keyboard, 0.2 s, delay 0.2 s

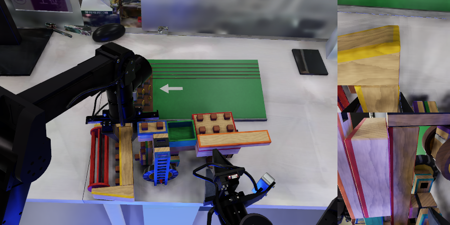R 121 587 275, -26 3 96, -1 100 -4, 87. L -82 663 379, 2 99 -16, 99 0 11, 31. Camera 701, 4 82 57, 100 -4 0

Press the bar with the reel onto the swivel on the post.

L> x31
